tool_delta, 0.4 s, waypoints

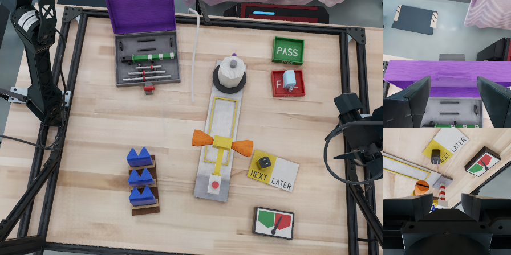R 328 724 151, -54 82 -20, 35 0 -94, 41. L -152 743 639, -4 91 41, 100 0 10, 53. Camera 964, 0 97 26, 100 0 0

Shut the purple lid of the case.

R500500500500500500501 L498500506500500500499
